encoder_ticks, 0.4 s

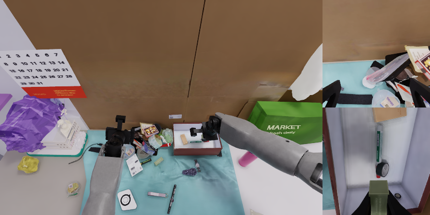R joints -43 -37 73 73 19 -29 51, 616 -188 147, 21 3 -98, 97 8 21, 19. L joints -6 8 -1 -99 -1 41 -1, 594 271 246, 79 8 -61, -2 -99 -15, 89. Torso joints -75. Base. Camera 158 60 968, 63 1 -77, 1 -100 -1
1561,1628,2879,2879,2259,1718,2628,19,1977,2134,2036,922,2035,2510,2039,89,-75,0,0,2048

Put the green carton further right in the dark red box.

1563,1698,2849,2774,2236,1724,2581,0,1977,2134,2036,922,2035,2510,2039,90,-75,0,0,2048
